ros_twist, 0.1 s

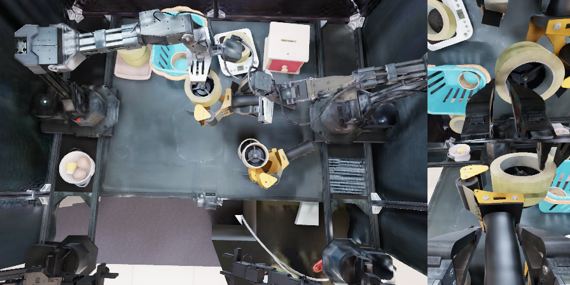R -17 -75 221, 2 82 -57, 100 -4 -2, 45. L 73 35 245, 3 -15 -99, -100 1 -3, 18. Camera -280 -4 959, 18 0 -98, 3 -100 0

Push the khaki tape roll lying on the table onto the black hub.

right_twist: {linear: {x: 0.000, y: 0.002, z: 0.005}, angular: {x: 0.00, y: 0.00, z: 0.00}}
right_gripper: {position: 0.034}
left_twist: {linear: {x: 0.000, y: 0.000, z: 0.000}, angular: {x: 0.00, y: 0.00, z: 0.00}}
left_gripper: {position: 0.000}
